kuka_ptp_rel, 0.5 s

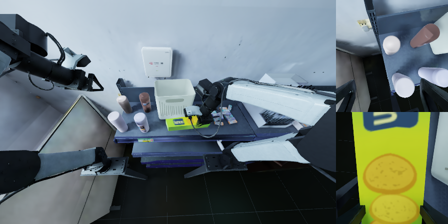R joints 27 78 56 -64 -11 -68, 193 -175 100, -2 20 -98, 100 10 0, 52. L joints 13 70 89 -81 16 20, 259 318 289, 49 -18 -85, -22 -97 8, 84. Camera -83 3 553, 61 -3 -79, -3 -100 2

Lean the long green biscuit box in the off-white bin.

R: PTP_REL {A1 6.86, A2 4.91, A3 15.44, A4 -11.73, A5 0.05, A6 6.67}
R: GRIP(29.9)
L: PTP_REL {A1 -1.16, A2 -5.26, A3 -8.60, A4 3.46, A5 9.91, A6 8.35}
L: GRIP(83.6)
